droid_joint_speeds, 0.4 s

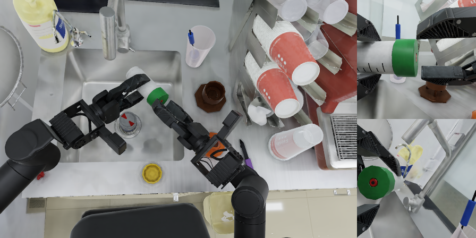R joints 22 -5 -7 -136 -68 48 -3, 414 -61 433, 76 62 -18, 25 -54 -81, 79. L joints -13 40 -38 -111 -45 -8 -14, 473 -12 421, 60 -77 -19, -25 4 -97, 52. Camera 147 -7 1165, 28 -13 -95, -3 -99 12

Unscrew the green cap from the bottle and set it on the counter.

[-0.11, -0.19, 0.19, 0.14, -0.09, -0.23, -0.09, 0.64, 0.00, 0.00, 0.00, 0.00, 0.00, 0.00, 0.00, 0.91]
